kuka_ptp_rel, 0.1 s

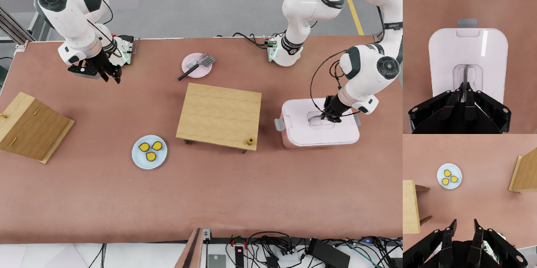R joints 55 -30 -26 -138 -13 109 47, 366 -353 338, 0 0 -100, -18 -98 0, 49. L joints -6 -4 12 -139 1 136 -88, 476 579 187, 0 0 -100, 100 5 0, 11. Camera 869 35 1046, -34 -2 -94, 0 100 -2

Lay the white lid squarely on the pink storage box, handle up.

R: GRIP(48.4)
L: GRIP(36.2)
